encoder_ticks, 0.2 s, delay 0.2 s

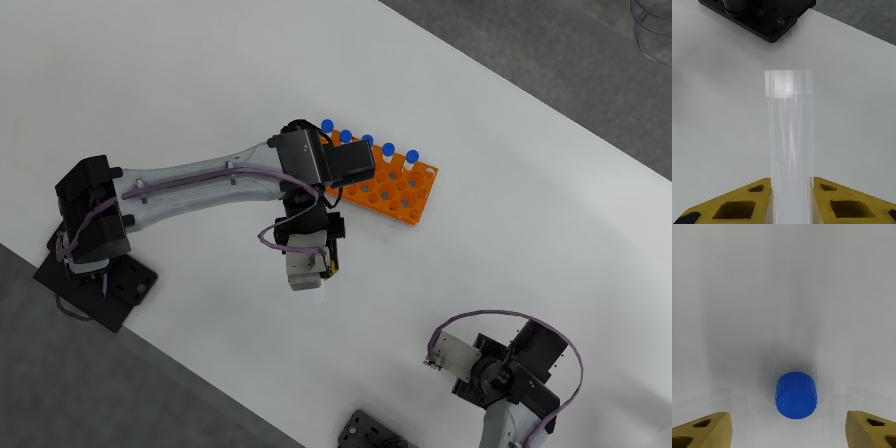R joints -7 82 43 -51 0 -104, 207 -338 32, -1 0 -100, 99 12 -1, 52. L joints -41 118 99 -79 52 105, 196 -29 157, -58 -55 -60, -65 76 -6, 13. Camera 211 -50 971, 8 5 -100, 55 -84 0
1969,2985,2535,1466,2050,867,52,1585,3388,3173,1147,2643,3240,13

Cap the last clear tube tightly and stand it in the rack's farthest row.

1974,3015,2509,1526,2049,872,52,1585,3388,3173,1147,2643,3240,0
